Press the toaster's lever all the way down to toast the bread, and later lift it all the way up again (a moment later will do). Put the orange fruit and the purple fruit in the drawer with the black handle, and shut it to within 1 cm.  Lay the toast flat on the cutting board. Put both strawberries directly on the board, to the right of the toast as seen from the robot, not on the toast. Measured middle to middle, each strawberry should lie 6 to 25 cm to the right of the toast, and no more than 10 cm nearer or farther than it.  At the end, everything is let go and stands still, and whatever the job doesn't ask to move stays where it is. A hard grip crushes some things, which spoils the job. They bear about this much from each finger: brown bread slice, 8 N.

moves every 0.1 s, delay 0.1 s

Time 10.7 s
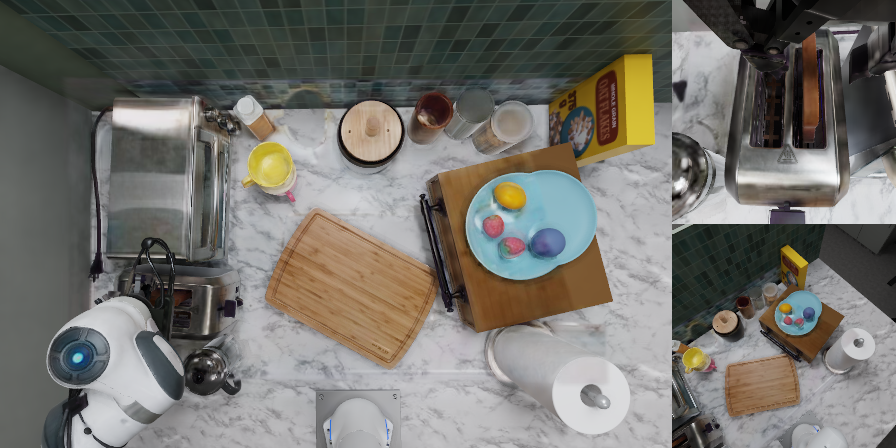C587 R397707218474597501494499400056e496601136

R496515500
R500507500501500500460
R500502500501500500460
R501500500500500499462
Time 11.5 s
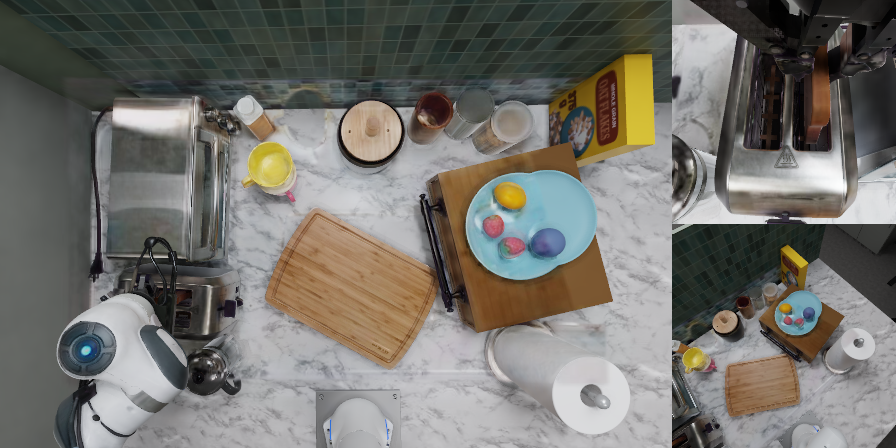C587 R395712218474597501494500400017e495602140

hold
hold
hold
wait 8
R500487500
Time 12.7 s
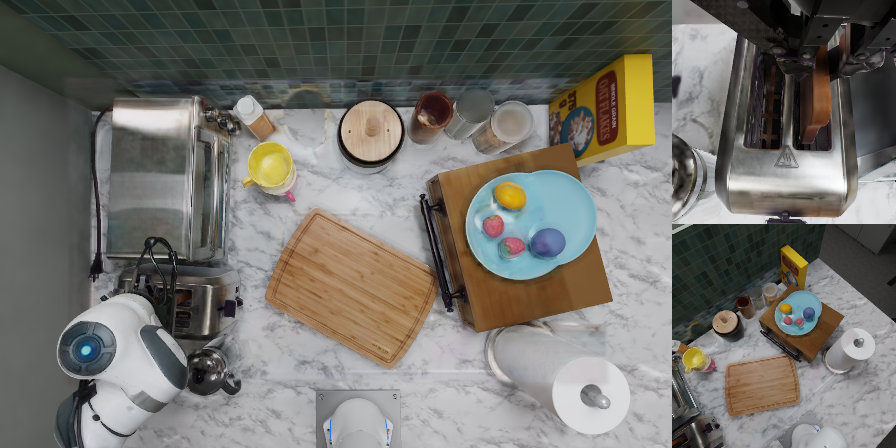C587 R396712218475597501494499400016e495602139

R500475500
R500461499
R500458498
R500466499
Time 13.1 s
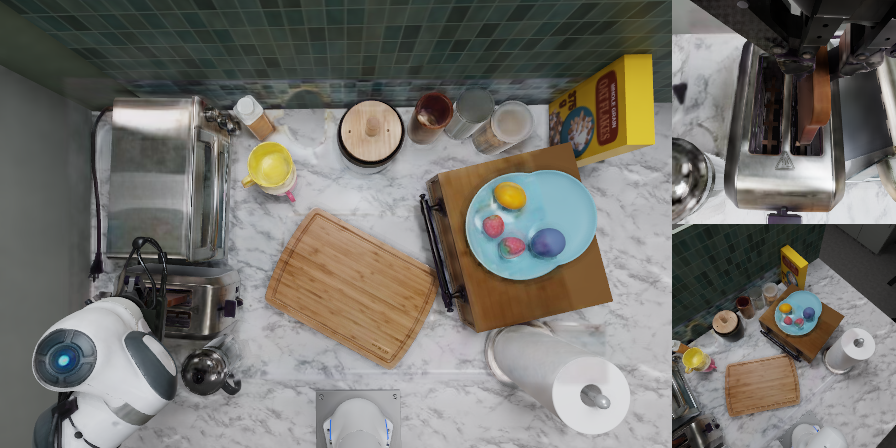C587 R395701218475597501494500400016e496601136

R500476499
R500491499
R500498500
hold
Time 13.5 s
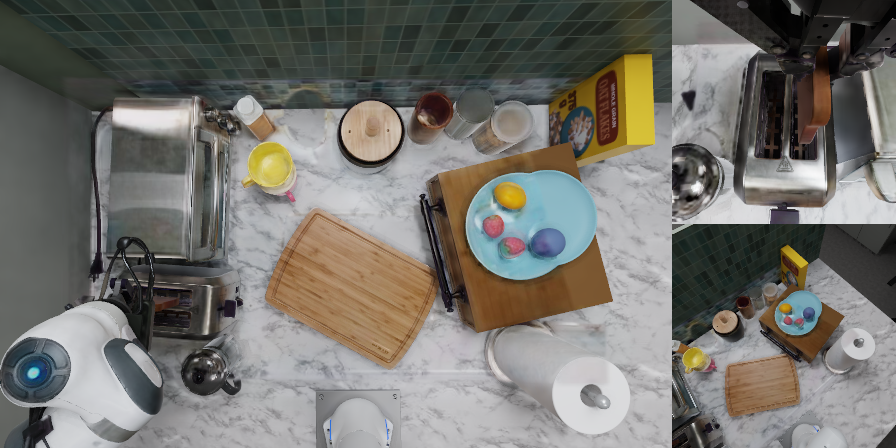C587 R396693218475597501494500400016e497601132

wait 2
R513499499504497503500
R526497498508493504500
R548496496513489507500
R556495493516486509500
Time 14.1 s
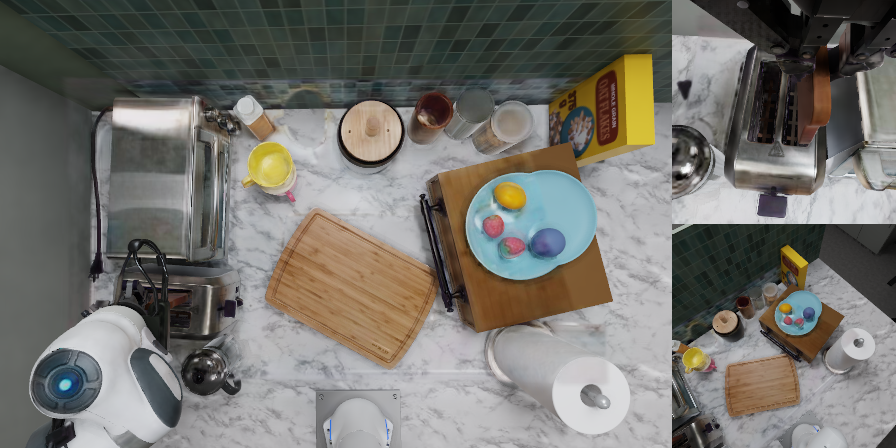C587 R405691218470595508505510401016e501601120

R564501498517486510500
R563507500516486509500
R556514506517483510500
R553517509519482512500
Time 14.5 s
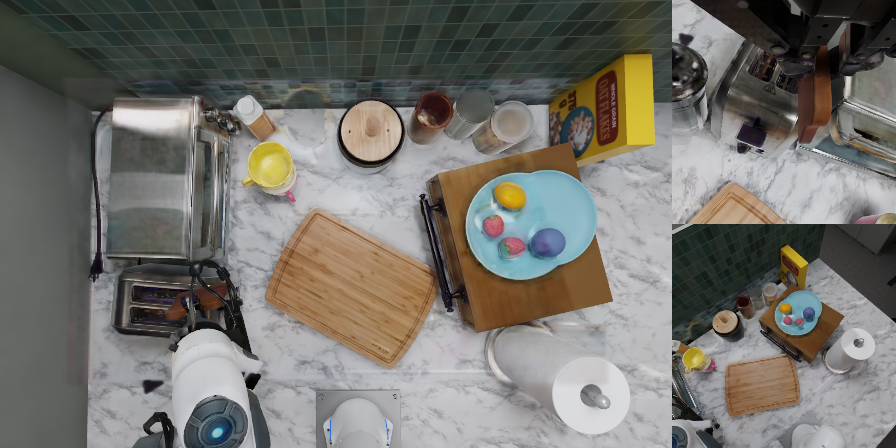C587 R429693218456587521521532408016e511603100

R552524512519482512500
R554528515520482512500
R557531519521481512500
R561535521522479513500e528495535
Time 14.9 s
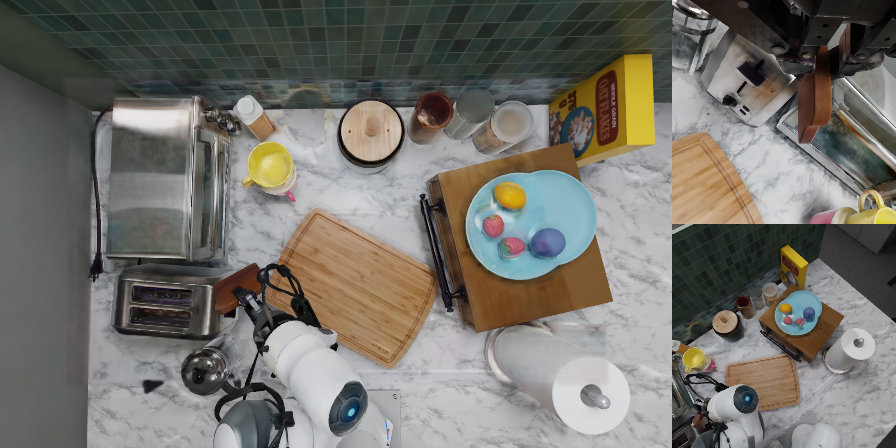C587 R448701223439574528534556425016e524605099

R562540519525477514500e520493547
R562542519528475515500e510490563
R561548517527478515500e496489580
R563555516526480514500e476490601
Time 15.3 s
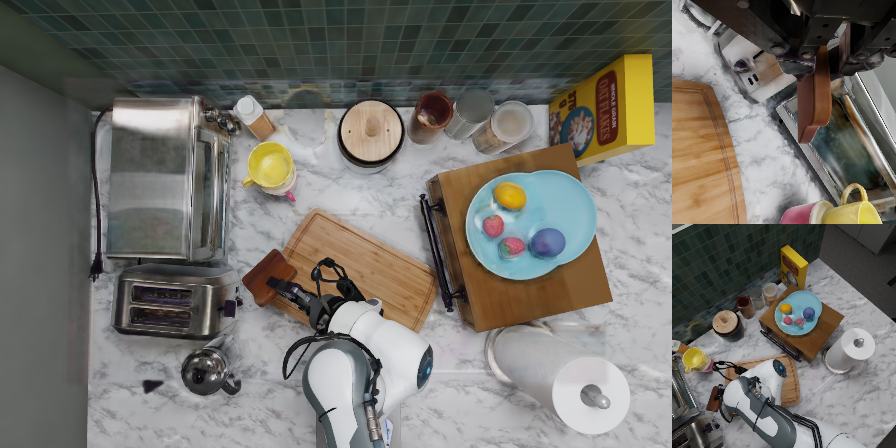C587 R464712227424560526540574446016e528603113

R559563512524484511500e455496616
R553565509521488509500e437510628
R538561504516491507500e437525623
R527556502513493505500e447537608
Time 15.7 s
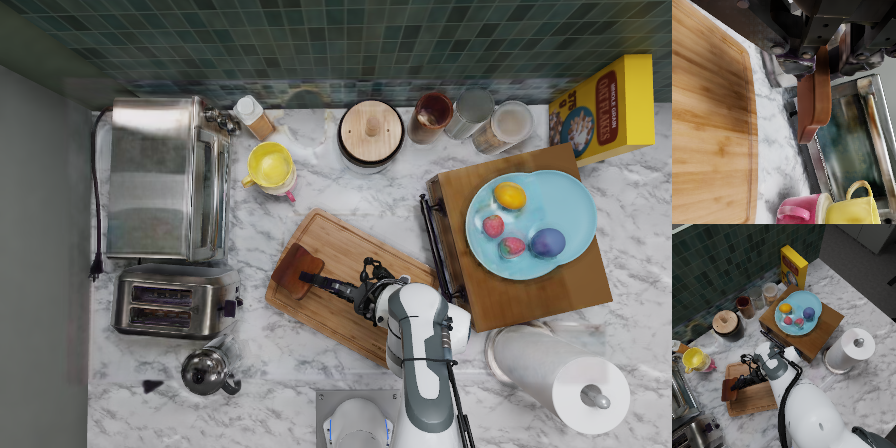C587 R479731229414545522538587469016e518602143

R514543502508496502500e465535574
R504530501
R499514503
R499511502
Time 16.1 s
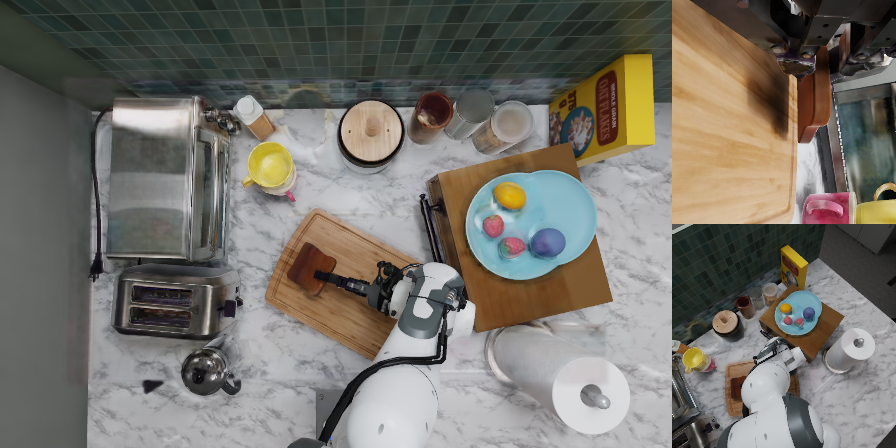C587 R484747229411541521537591479016e504614172

R501509501500500501528
R499503501500500501528
R500498502500500500526
R500499500500500500517
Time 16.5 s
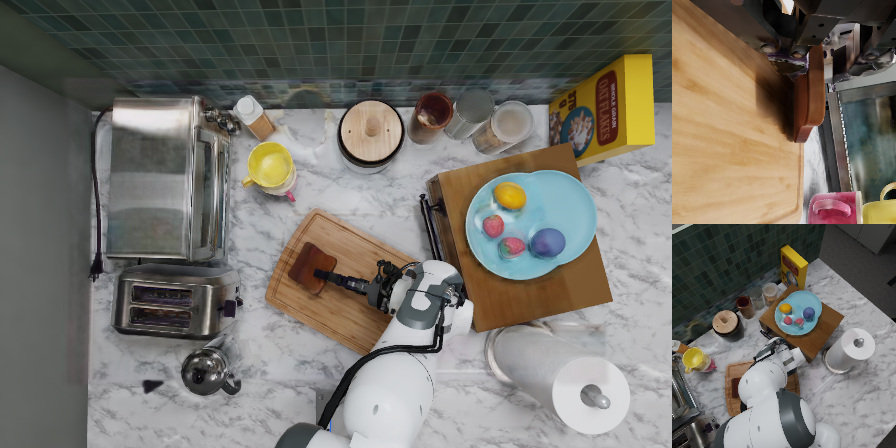C587 R484750229411540522536591479031e503616175

R500500499500500500509
hold
hold
hold
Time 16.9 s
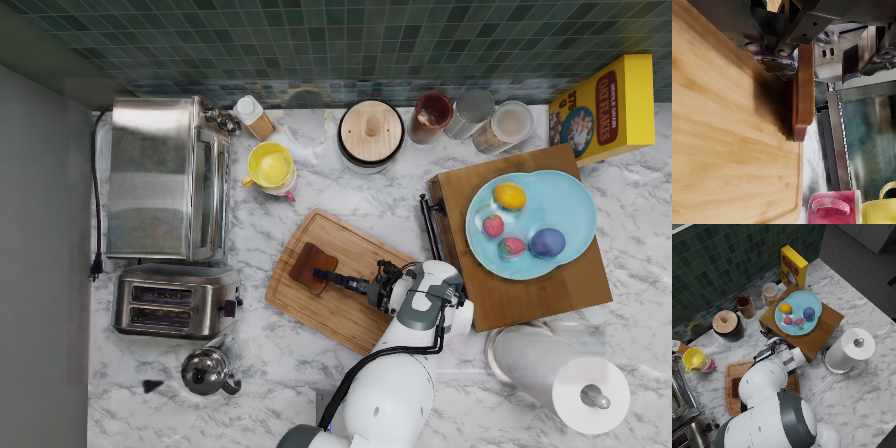C587 R484750229411540522536591479044e503616175

R508498494
R517497489
R523494488
R522493490500499499500
R520490498500496489500
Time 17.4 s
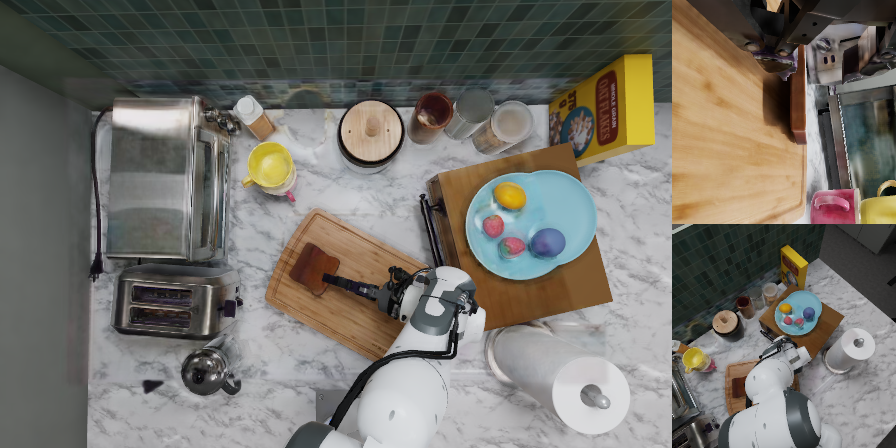C587 R491749226411541522537591479044e506615173

R520486506500494481500
R523479512499493474500
R528480509499493472500
R534483509500493470500
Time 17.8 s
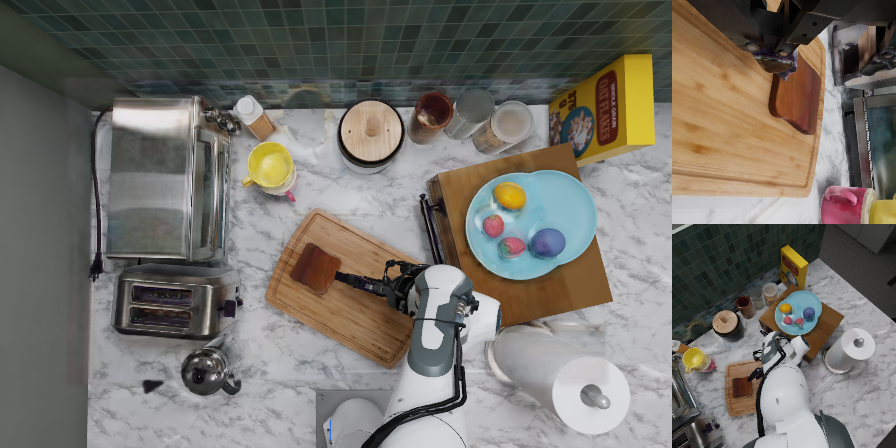C587 R502743229426565515563576484044e512605155

R532483509500492471500
R535488508500492470500
R535490508499492469500
R537492508499493469500
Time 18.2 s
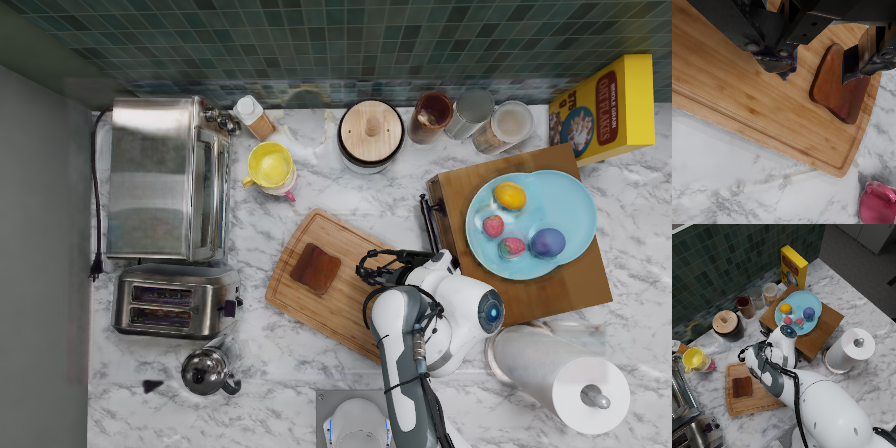C587 R517737233459591509591542495044e527601133

R538491509500493470500
R540493509500493470500
R540495508500493469500
R539498509501493470500
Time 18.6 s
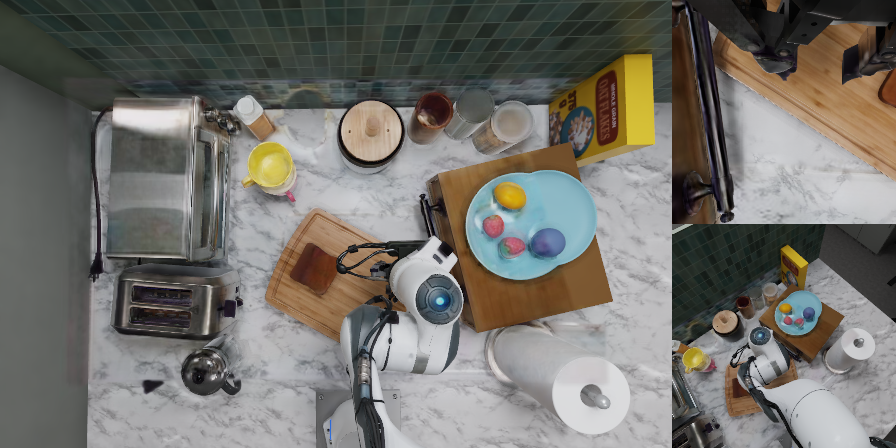C587 R533734237501600506600498507044e523600131

R539499509501493471500
R534500507501494476500
R528500507501495479500
R520500506501496485500
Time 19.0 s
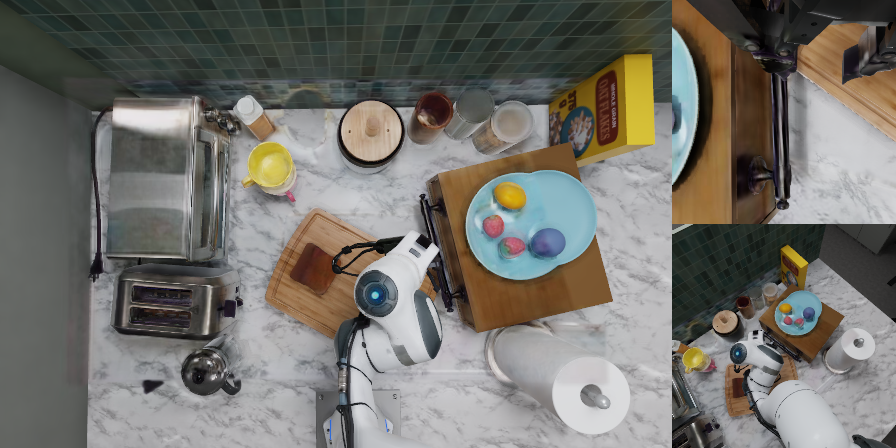C587 R547734240538592509591461517044e518600136

R516500504501498489500
R507500503501499495500
R503499502
hold
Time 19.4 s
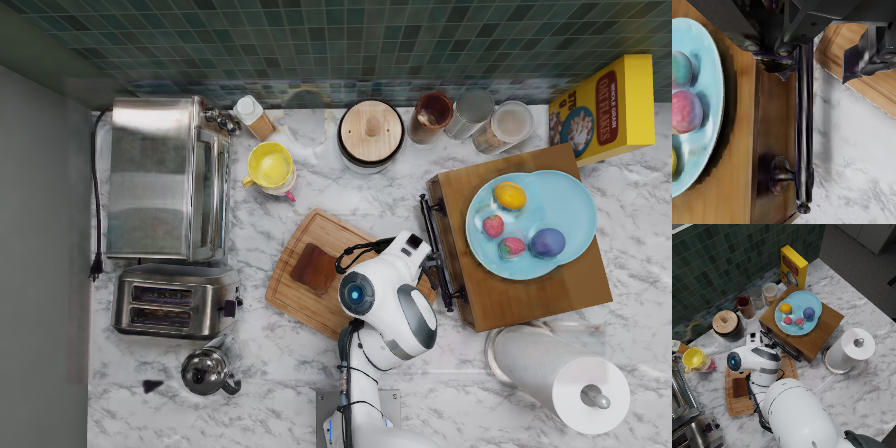C587 R553734241549586511584450519044e516600139

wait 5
R505508501
R510517503
R514526504
R515528506
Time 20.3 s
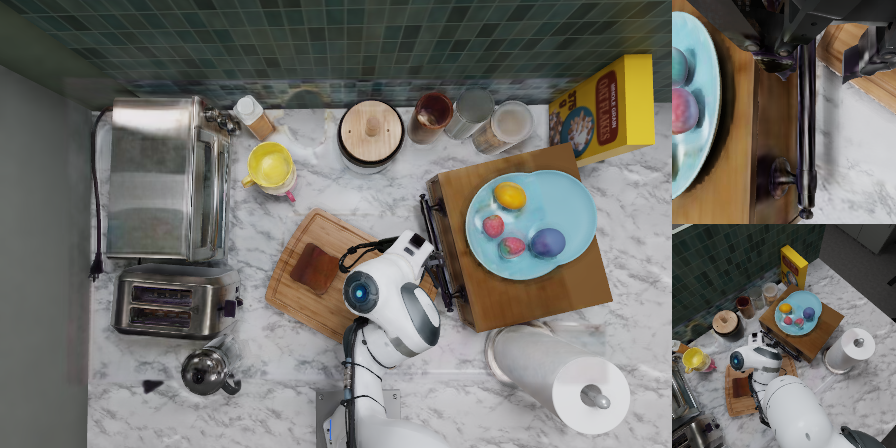C587 R556740242549586511584450519044e515602144

R514523505
R512519504
R508513503
R506510502
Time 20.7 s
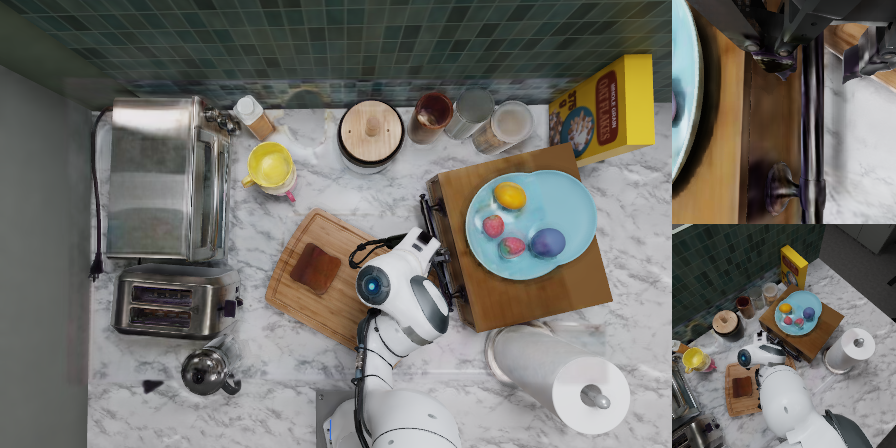C587 R560748243549586511584450519044e514604153

R503505502500500500460
R502501501500500500460
R500499501500500500460
R500500500500500500468
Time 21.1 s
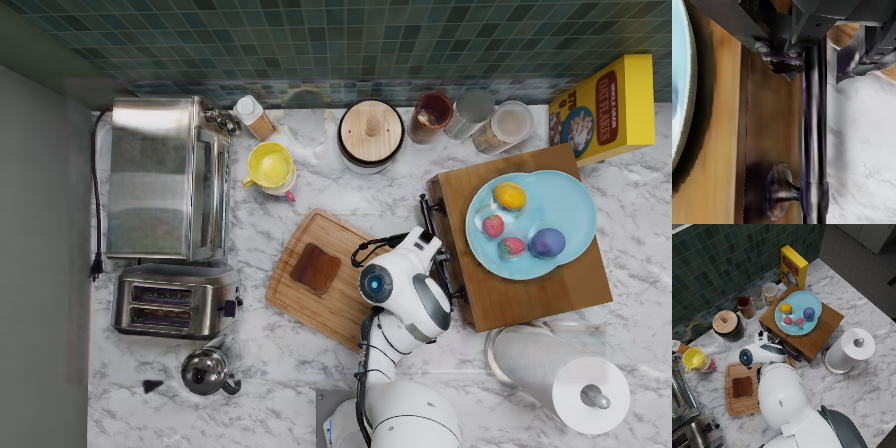C587 R562750244549586511584449519026e513605155

R499500500500500501474
R499500500500500501474
R485500496500500501474
R471500493
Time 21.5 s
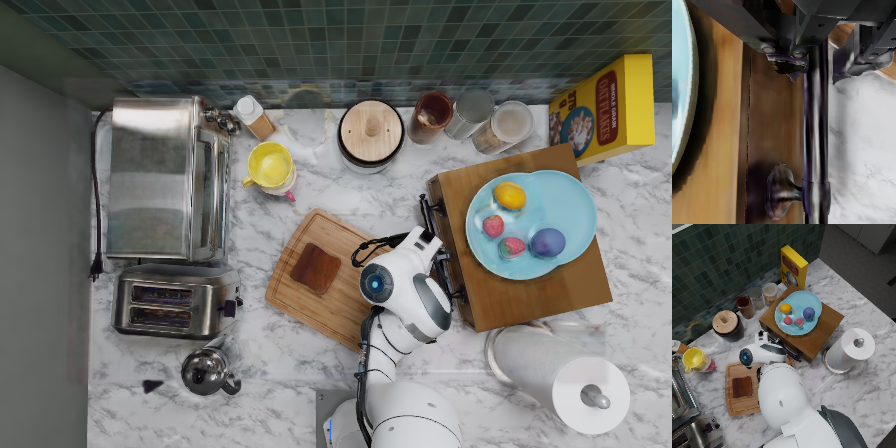C587 R561750244549586511584450519026e513605155

R453500489
R446500488
R446500488
R447500488
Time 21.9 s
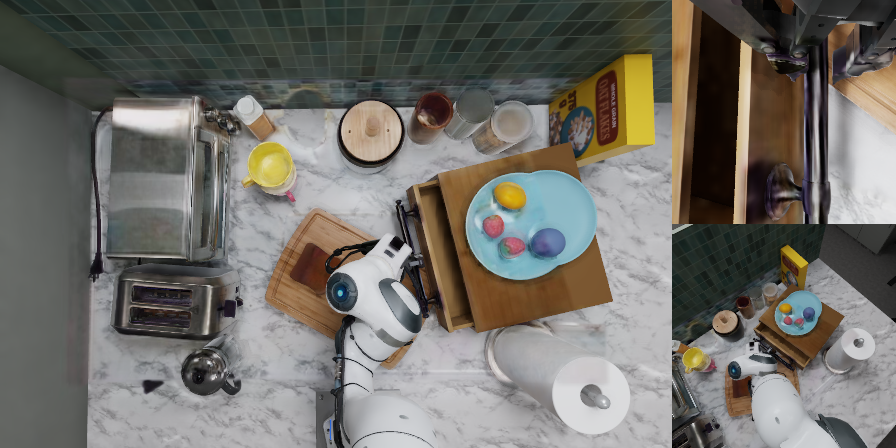C587 R544750239549587512584450519026e511603150

R455500490
R461500492
R473500495
R480500496
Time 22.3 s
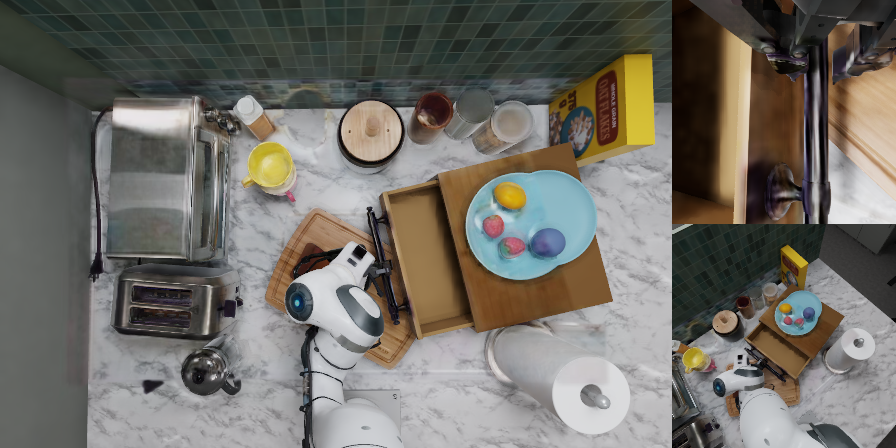C587 R527750235549587511584450519026e509602147

R490500499500500500518
R495500500500500500518
R498500501500500500518
R499500500500500500512
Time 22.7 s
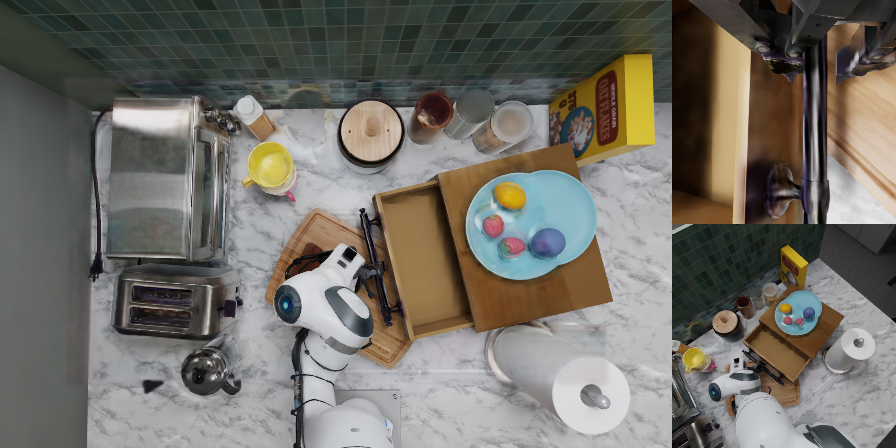C587 R523750235549586512584450519036e508602147

hold
hold
hold
R493488498
R486475496
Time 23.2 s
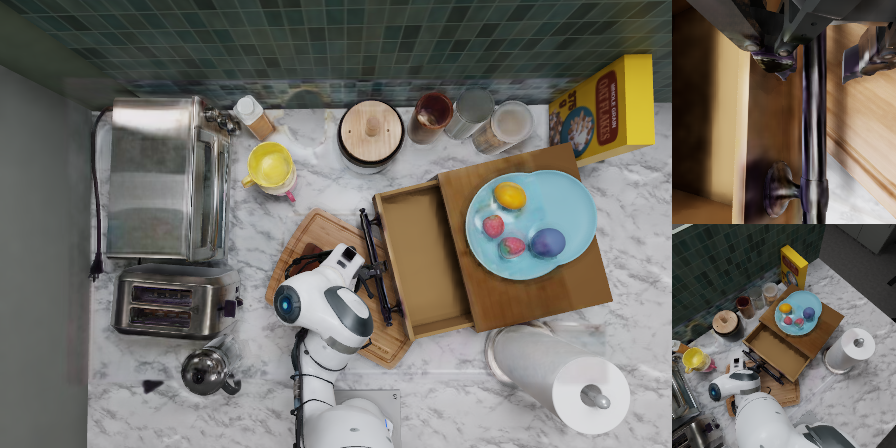C587 R522749235549586512584450519044e509601143

R485454495498500505500
R489444494496500510500
R502439500495500516500
R510440503495500517500
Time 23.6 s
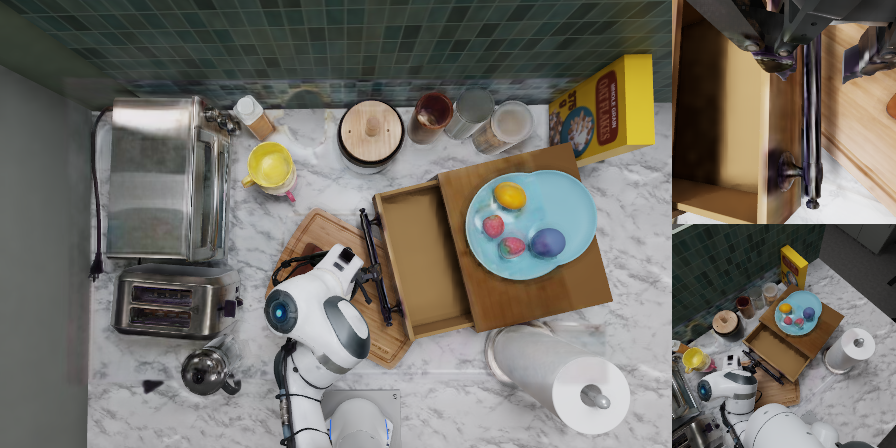C587 R517730234540591510589459520044e516600132

R524456511494495514529
R533468515494490511529
R546486522495485508526
R555492527496481506518
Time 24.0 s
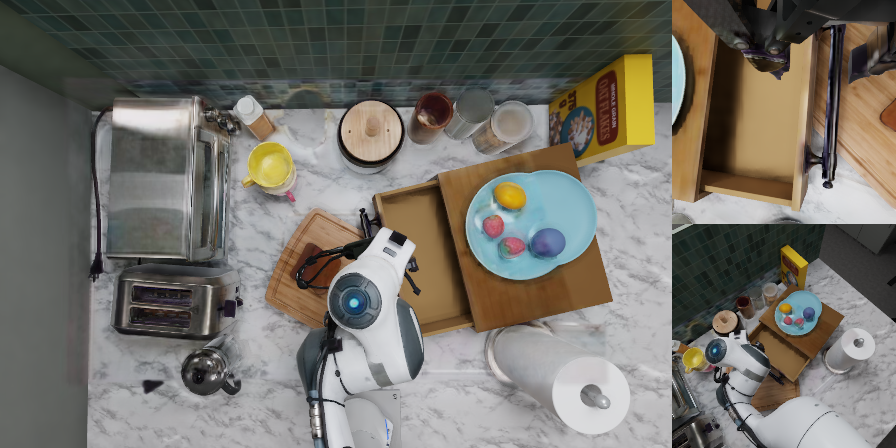C587 R529713239521598506592478532059e525600123

R560498530497482505509
R558499532497483505500
R558498532497483504500
R557497532497483504500
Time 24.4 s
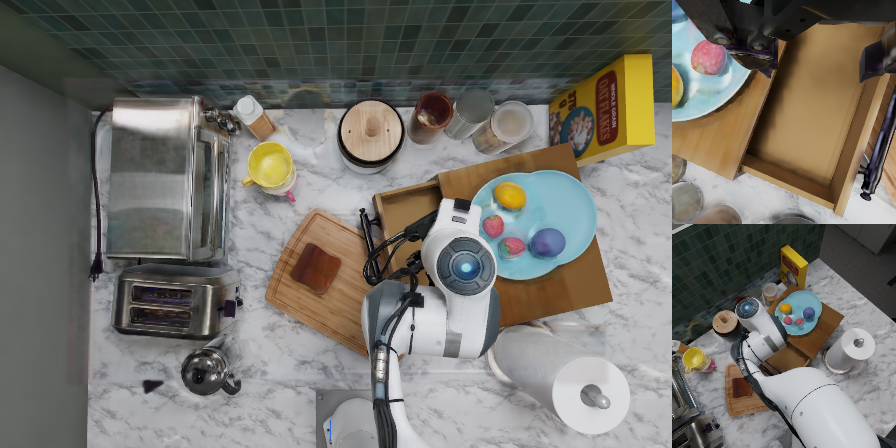C587 R554711251513599505582486556073e522601136

R557497531496483505500
R559497531496483505500
R558497531497484505500
R557497530497484505500
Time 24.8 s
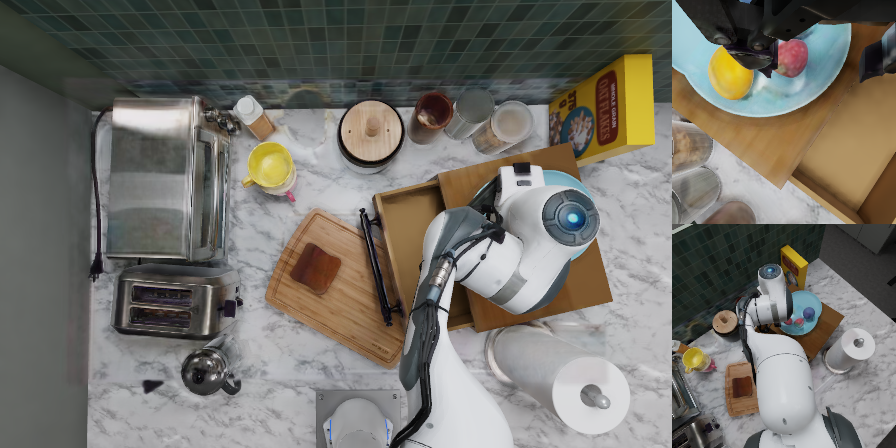C587 R579710263507600503566493575073e514608161

R547495525497486505500
R539495523498488504500e532531535
R525496517499492503500e527522520
R519497511499495502500
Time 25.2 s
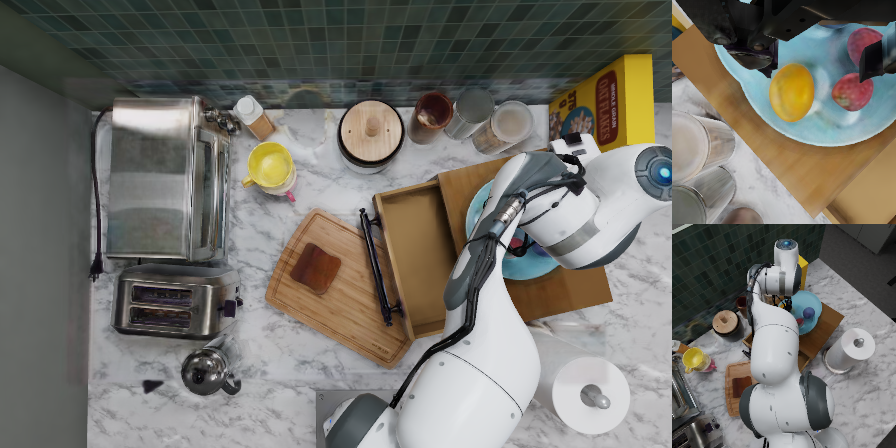C587 R598710273502600500551499586073e520620180

R508499505499497501500
R500500504
R499500500
hold
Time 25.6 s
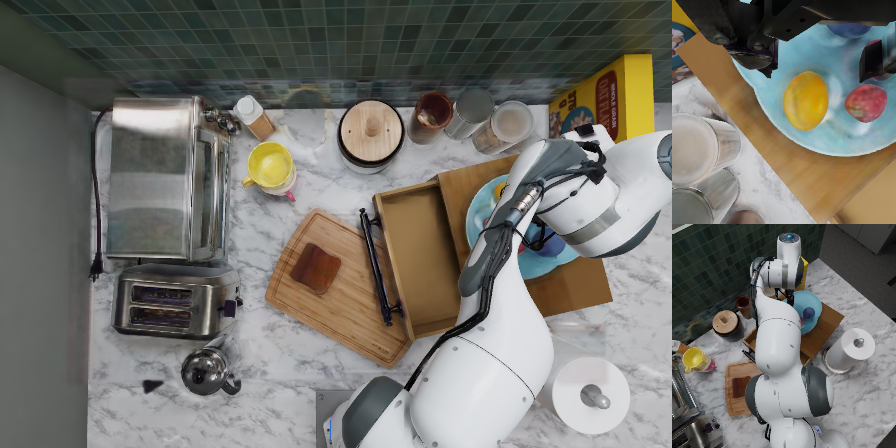C587 R602709275501600499548500588073e525625183

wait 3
R494509502
R490520505
R489531507501500500500
R493534506
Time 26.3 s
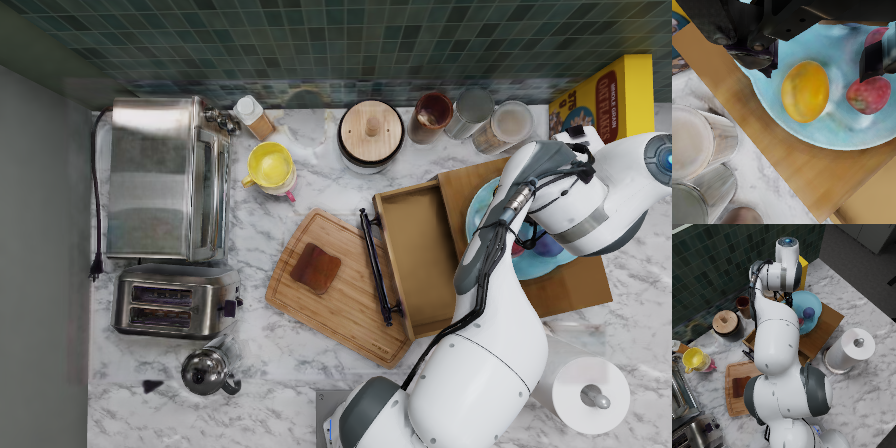C587 R599715276500600499547501588073e524625184

R498529503
R500524501
R500517501
R501513501
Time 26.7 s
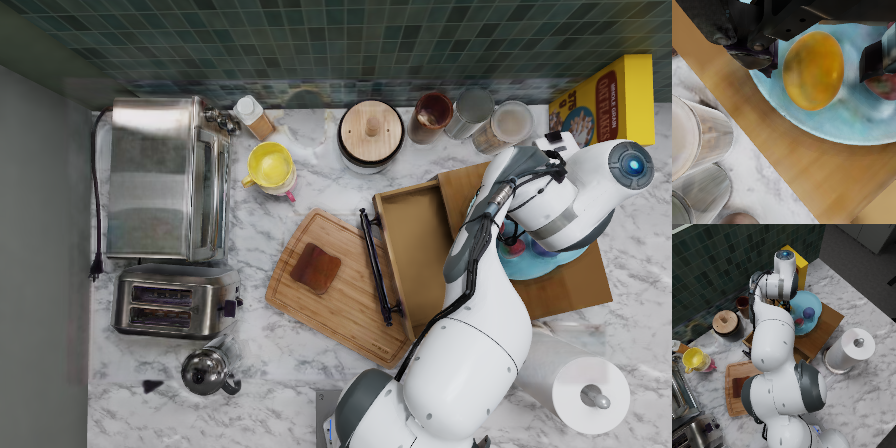C587 R597726277500600500548500588073e523627186

R501506501500499501460
R500502501500499501460
R501500501500500500460
R500500501500500500460
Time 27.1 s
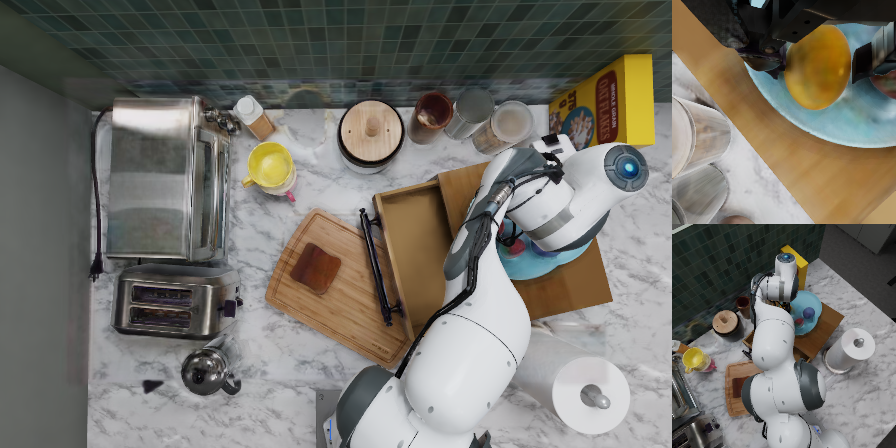C587 R598729277499600500547500588058e523628186

R500501501500500500460
R500501500500500500460
R500487500500500500460
R500473500
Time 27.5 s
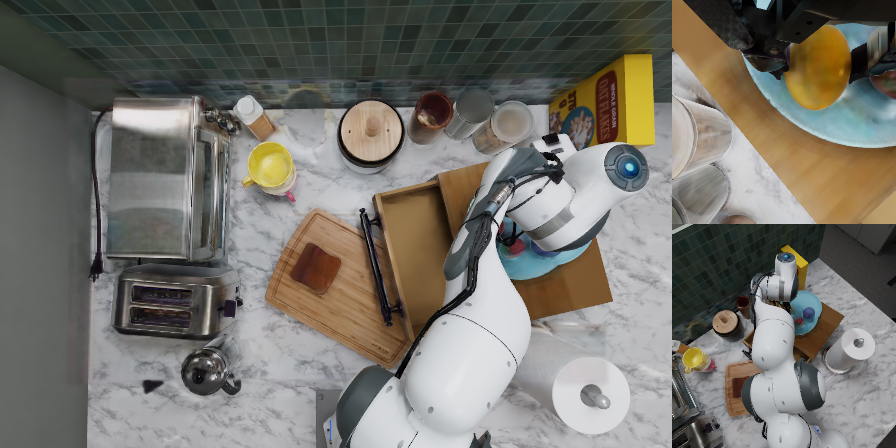C587 R598728277500600500547500588055e523627186

R498457499
R496452497
R487464493
R478475489499499499490
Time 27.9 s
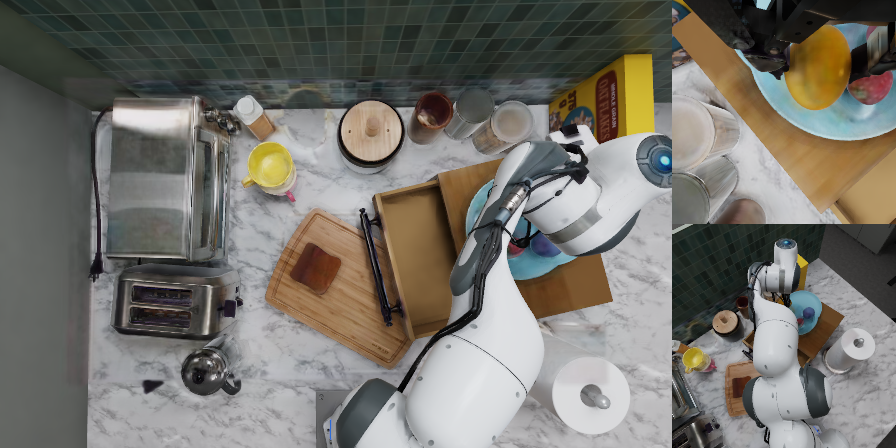C587 R596711277499600501547500588055e522623181

R461491482499498499490
R450498478500497499490
R443503474500497499490
R442503472501498499490
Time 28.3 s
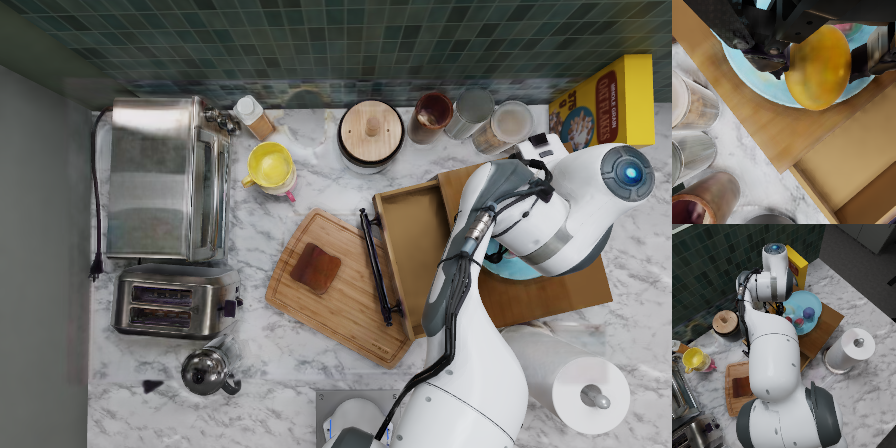C587 R578707270499600500544501590055e516613170

R444505473500497499490e501475448
R447507474500497499490
R459518480
R467529485501499499490
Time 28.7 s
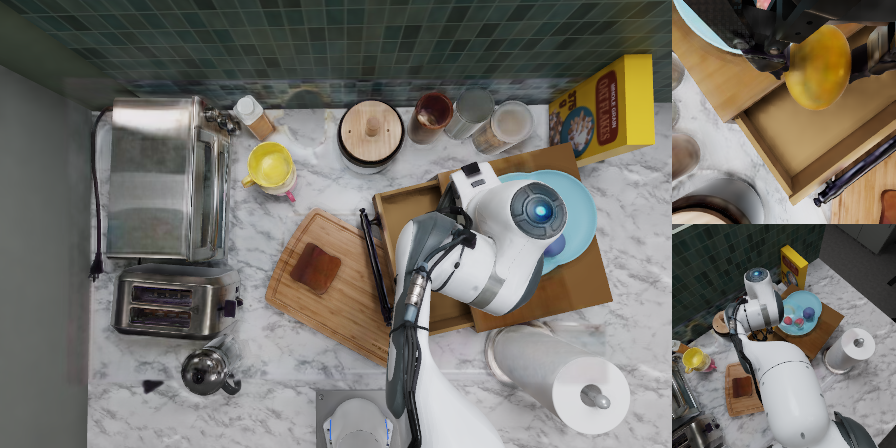C587 R552710258499600500540501592055e515603152

R482545492
R491553496
R499557500
R500556503
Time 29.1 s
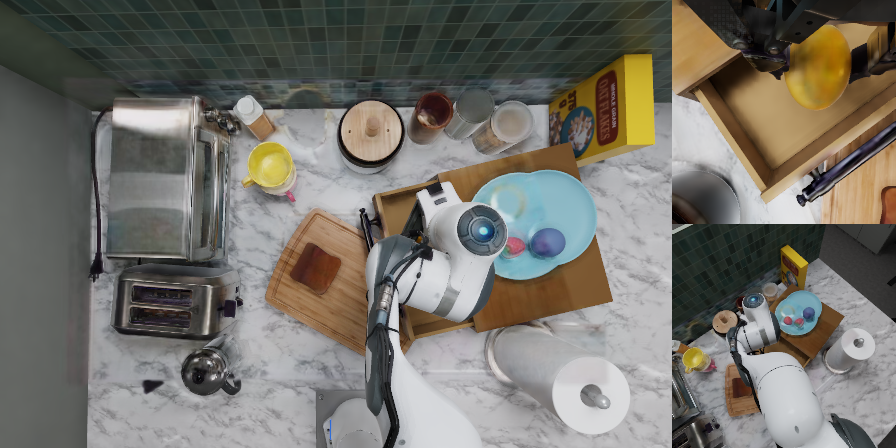C587 R547728255500600500540500592055e514604152

R500548503
R500541502
R500533502
R501528502
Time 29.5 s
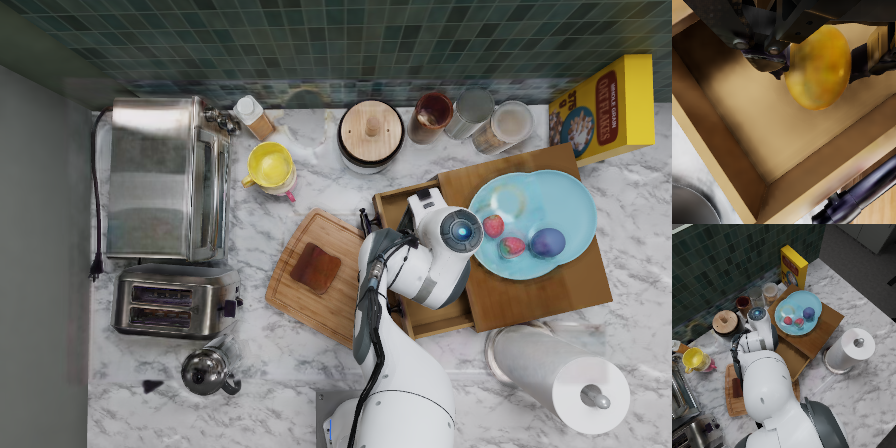C587 R547748255500600500540500592055e509609164

R501520503
R500514502
R500506502500499500522
R500502502500499500522
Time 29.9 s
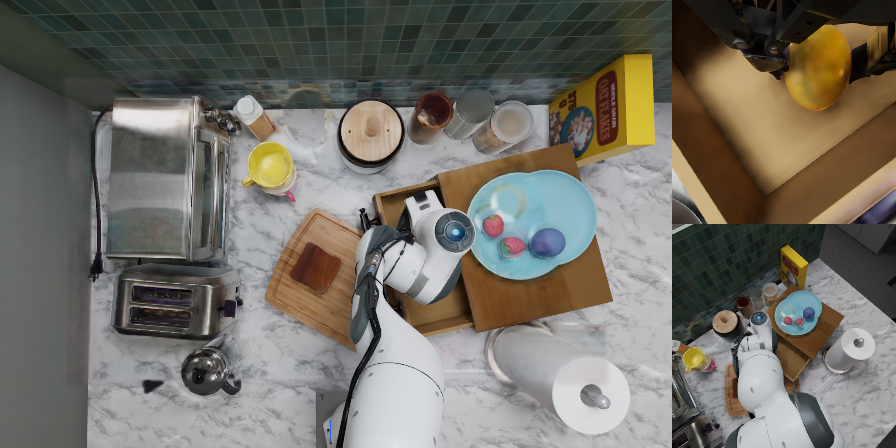C587 R547756255500600500539500592055e508612169

R501500502500500500522
R501500501500500500516
R500500501500500500508
hold
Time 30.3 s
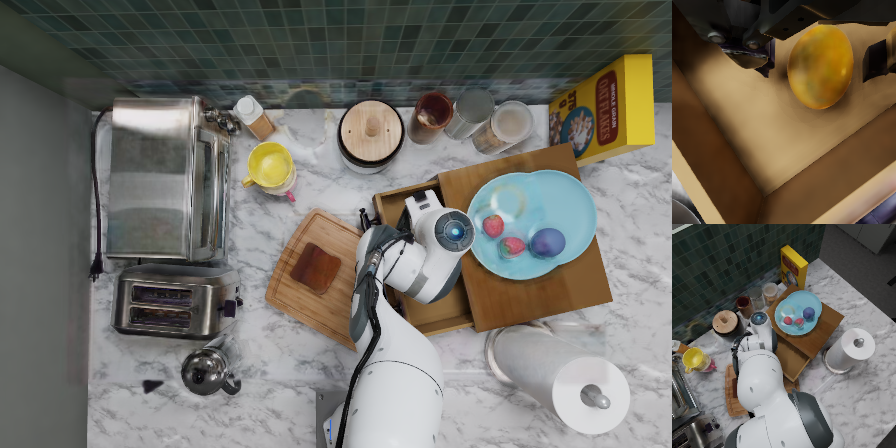C587 R547756255500600500539500592077e508612169

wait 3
R501487501
R501474500
R500451499
R500440497
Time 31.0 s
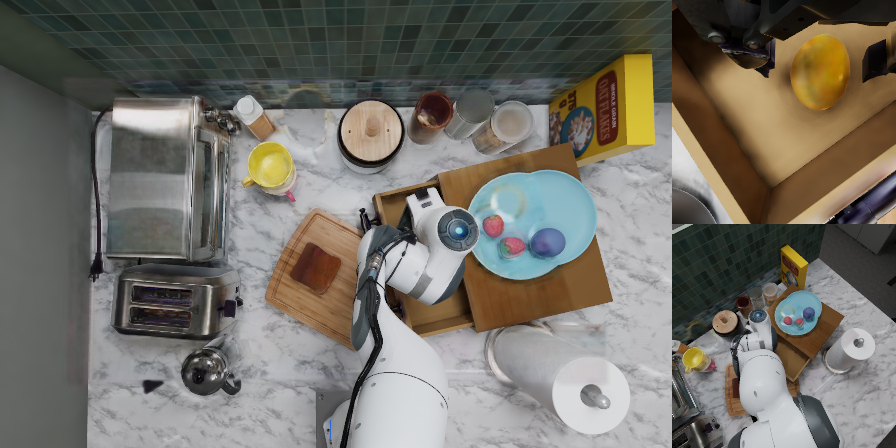C587 R547749256500600501539499592077e509609165

R500435498
R501437497
R507445498
R513451497
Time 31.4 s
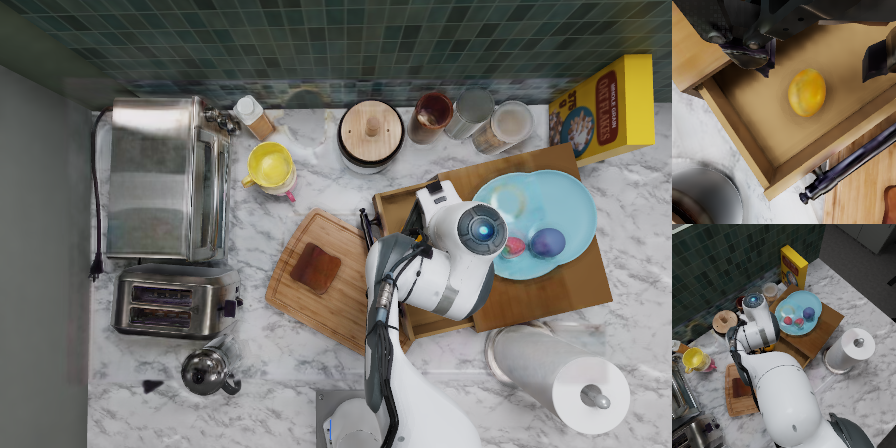C587 R547722256500600501539499592077e514603150

R528467496499498499506
R537479496499495500506
R552493495500493500500
R559498496500492500500
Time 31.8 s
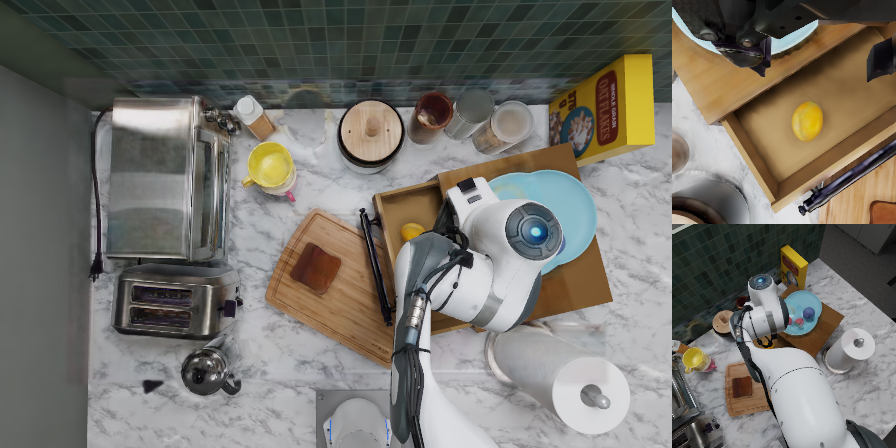C587 R560709255501600500535499594083e517602147

R563501496500492500500
R562500497499492501500
R562499497499492501500
R563499497500492500500
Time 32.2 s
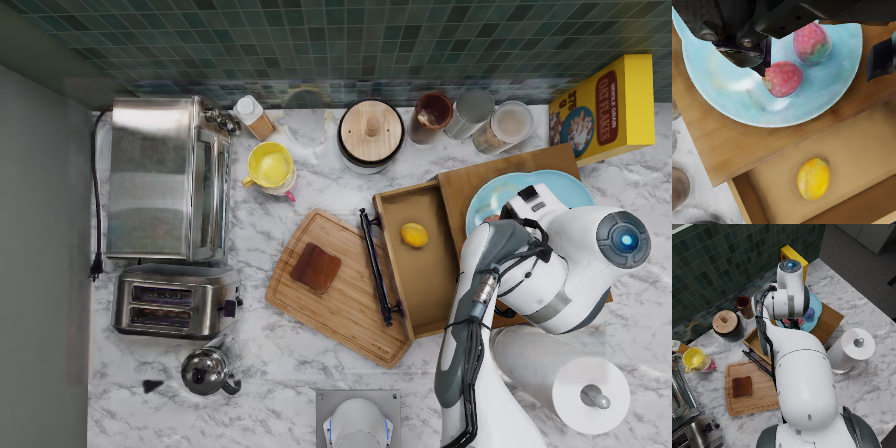C587 R590709252500600500522500598083e520607158

R560499497500492500500e520516526
R558499496500493501500e524518525
R549499498500494501500
R540499500500494501500
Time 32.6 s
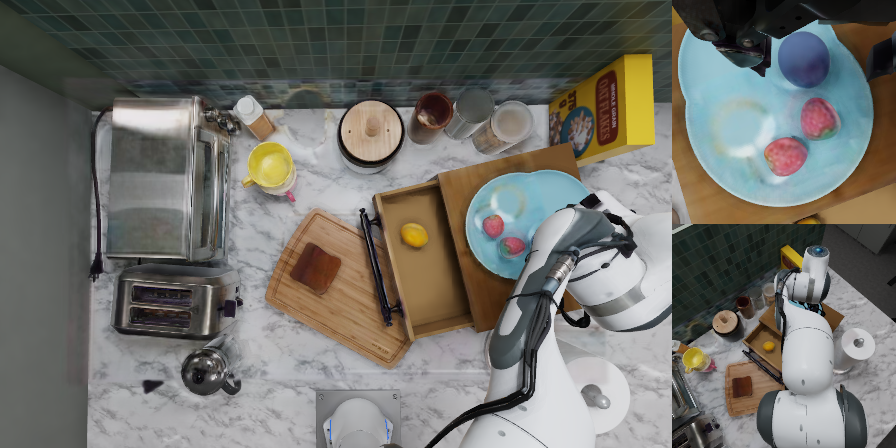C587 R612709250500600500513500599083e526612167

R525500501500496500500
R520499500500498500500
R509499500
hold
